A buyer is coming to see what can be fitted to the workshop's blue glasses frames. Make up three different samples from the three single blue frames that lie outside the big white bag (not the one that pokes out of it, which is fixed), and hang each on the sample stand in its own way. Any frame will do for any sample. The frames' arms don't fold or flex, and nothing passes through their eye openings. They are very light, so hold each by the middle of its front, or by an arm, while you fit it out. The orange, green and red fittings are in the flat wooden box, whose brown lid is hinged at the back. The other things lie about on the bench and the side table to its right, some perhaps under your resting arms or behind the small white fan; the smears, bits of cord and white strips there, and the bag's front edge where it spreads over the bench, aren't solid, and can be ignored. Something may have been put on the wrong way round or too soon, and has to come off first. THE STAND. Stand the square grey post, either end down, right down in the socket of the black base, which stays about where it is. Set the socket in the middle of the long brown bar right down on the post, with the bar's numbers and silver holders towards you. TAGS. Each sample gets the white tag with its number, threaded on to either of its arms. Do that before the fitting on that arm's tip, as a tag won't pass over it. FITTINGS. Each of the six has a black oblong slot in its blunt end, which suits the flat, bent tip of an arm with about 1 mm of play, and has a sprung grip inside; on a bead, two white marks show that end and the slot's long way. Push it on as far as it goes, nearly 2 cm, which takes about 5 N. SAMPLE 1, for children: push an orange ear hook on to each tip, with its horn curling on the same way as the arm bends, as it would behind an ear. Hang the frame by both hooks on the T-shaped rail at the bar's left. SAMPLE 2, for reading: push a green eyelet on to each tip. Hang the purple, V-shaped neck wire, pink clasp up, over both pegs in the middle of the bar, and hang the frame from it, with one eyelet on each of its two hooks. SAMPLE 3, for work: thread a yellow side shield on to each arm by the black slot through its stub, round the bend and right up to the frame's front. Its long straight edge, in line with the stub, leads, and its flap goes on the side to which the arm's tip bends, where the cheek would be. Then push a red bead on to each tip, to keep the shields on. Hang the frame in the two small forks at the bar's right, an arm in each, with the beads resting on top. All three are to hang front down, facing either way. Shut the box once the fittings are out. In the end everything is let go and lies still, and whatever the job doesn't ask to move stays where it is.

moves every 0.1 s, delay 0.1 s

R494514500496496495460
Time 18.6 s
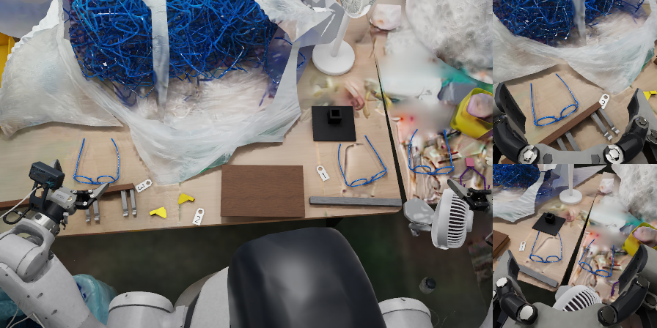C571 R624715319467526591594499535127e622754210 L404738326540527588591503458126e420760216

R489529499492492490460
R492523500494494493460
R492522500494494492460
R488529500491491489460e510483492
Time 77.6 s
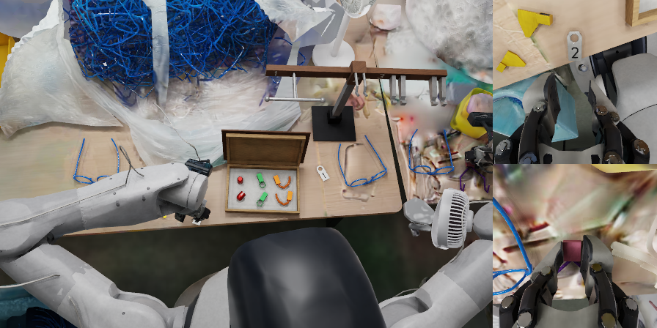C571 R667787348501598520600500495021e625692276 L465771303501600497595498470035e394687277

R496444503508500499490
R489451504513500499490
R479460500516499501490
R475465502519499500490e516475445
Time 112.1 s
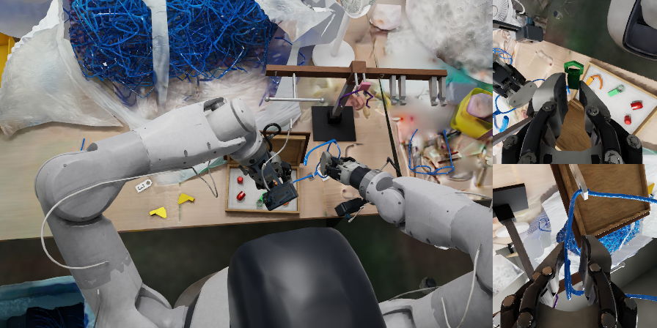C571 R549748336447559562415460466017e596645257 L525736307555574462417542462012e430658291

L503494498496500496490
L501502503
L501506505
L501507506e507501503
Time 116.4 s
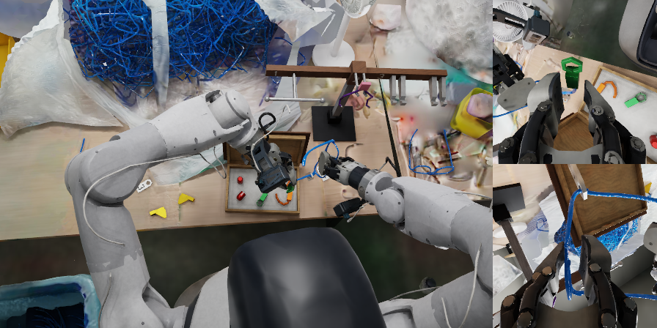C571 R547748336446558561416459465017e596645257 L528745315563560450422550462025e436672299

R503502500
R502502500
R502502500
R502502500 L491493507
R502502500 L484485513
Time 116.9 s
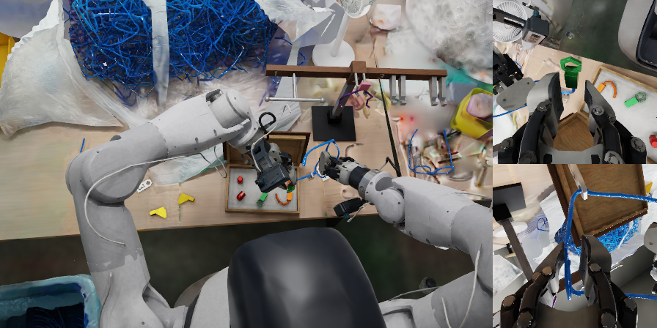C571 R548748336447558562416459465017e596645257 L527745315562560449422550462025e436672299

R502502500 L481481519
R502501500 L481480519
L488488512
L496495506
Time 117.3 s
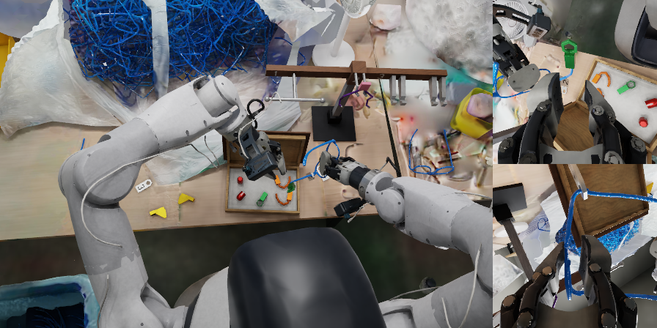C571 R548748336447558562415460465017e596645257 L521739320562559449422549462025e434670298

L499498501
L499498501
L499498501
L499498501
L500498501
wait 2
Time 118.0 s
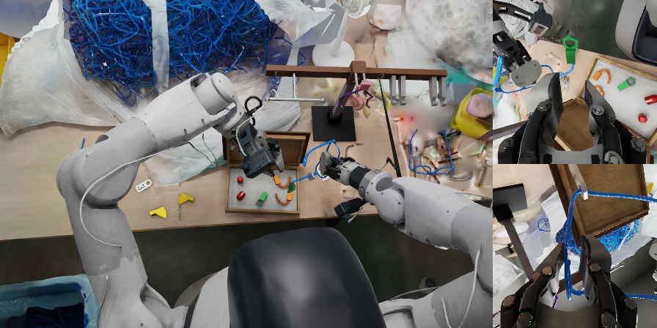C571 R548748336447558562415460466017e598645257 L520738321562560450422550462025e434669298

hold
R506496497501501508490 L498506500506504503500
R512492494502502516490 L496513500511508505500
R516492493502503520490 L498516498512511506500
R516492493502503520490 L498517498512511507500
R517493494501503519490 L498516498513510507500
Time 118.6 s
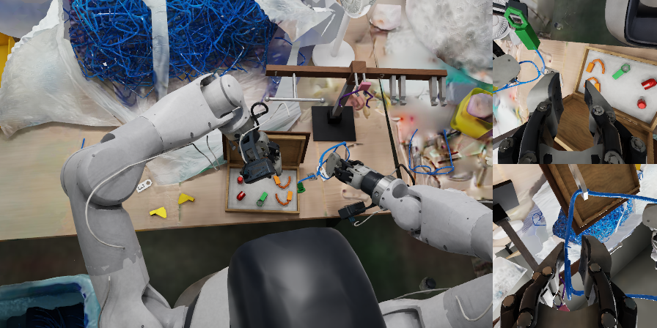C571 R552744334436543564426443465017e608650255 L518744321552571453415548479025e437667298

R518493495501503519490 L497516498513510507500
R512497498501502511490e525519492 L497516497512511507500
R505501500500501503490e513510494 L497516497512511507500
L497516497512511507500
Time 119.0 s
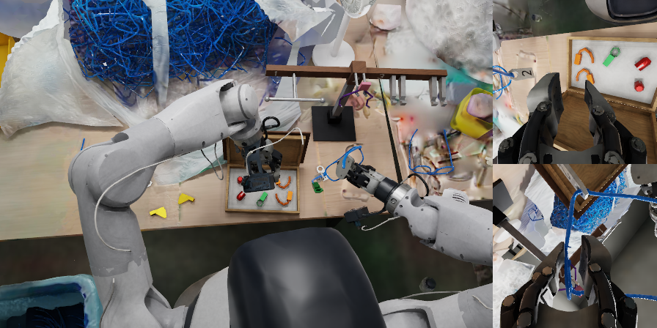C571 R557743332431529566438430466017e619657252 L516751321537584461408540500025e442664297

L497516497512511507500e509495498
L497516497512511507500e509496498
L498515497512511507500
L498516497512511507500
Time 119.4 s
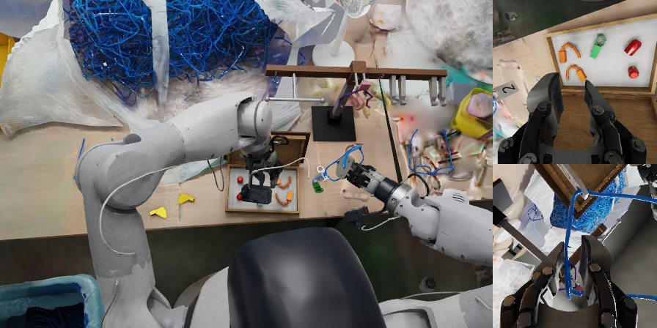C571 R558742332431529566438429466017e620658252 L515757321524593471406530518025e445661296

Re505504497 L497516497512510507500
Re505504496 L498510497506506505500
L498508497505506504500
L497510500508507505500
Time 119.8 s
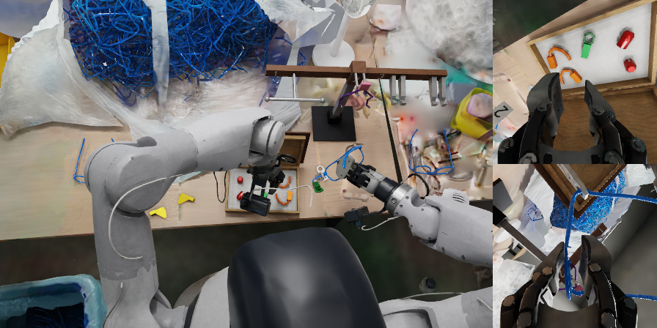C571 R558742332431529566438429466017e621659251 L514763321512598484408517535025e451659295

L498510497507507505500
L499506497504504503500
L499505499503503502500
L498506500504503502500
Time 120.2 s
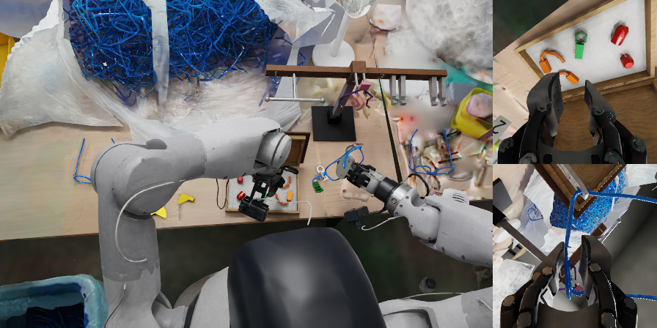C571 R557742332431529566438429466017e621659251 L513766321506600492410509543025e454657294

L498506498504504503500
L498506498504504503500
L499506499505504503500
L499506499504503502500
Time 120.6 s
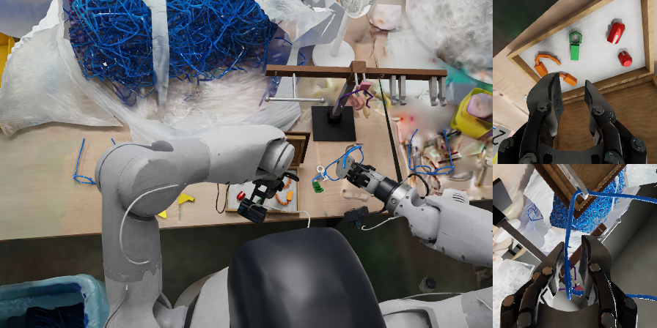C571 R557742332431529566438429466017e621659251 L512768321502600497412504547025e456657293

L500503498e500502501
hold
hold
L500502498
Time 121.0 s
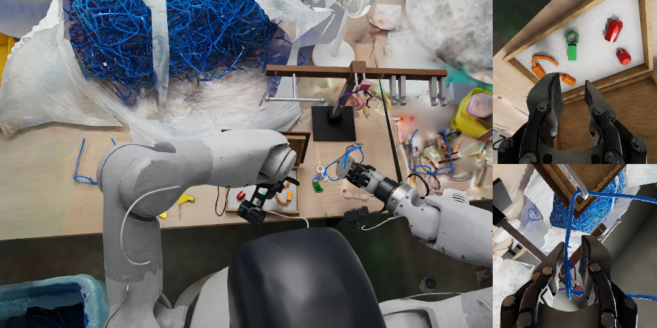C571 R557742332431529566438429466017e621659251 L512769321500600501413500549025e456657293

L500501498
hold
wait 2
L501514499500502500500
L501525499500503500500
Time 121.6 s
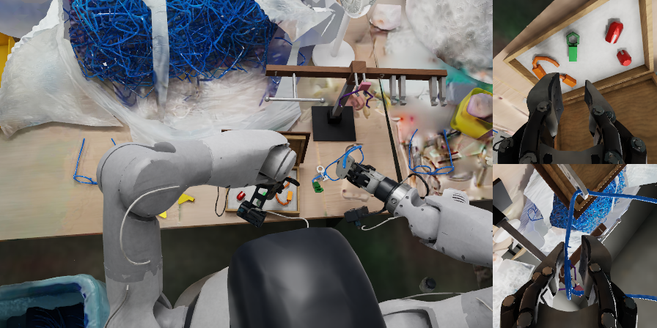C571 R557742332431529566438429466017e621659251 L512770321501600501413500550025e457658294

L500527497499503501500
L501522498
L501516498499502500500
L500513499
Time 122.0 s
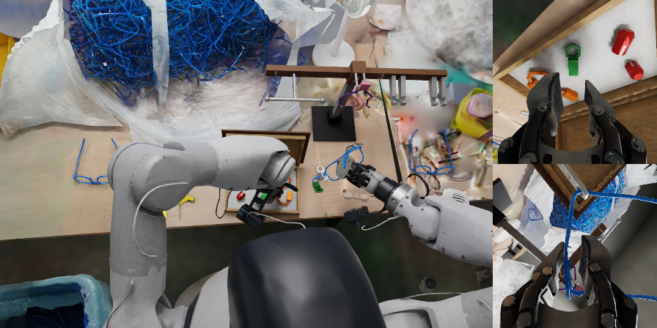C571 R557742332431529566438429466017e621659251 L512779320500600501415500553025e459662296

L500511500
L501510499
L501509499
L500508500
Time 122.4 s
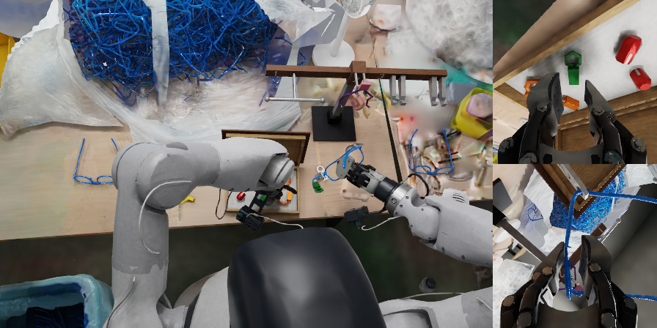C571 R557742332431529566438429466017e621659251 L512782320500600500415500553025e460665298

L500507500
L501507500
L501507500
L500505500
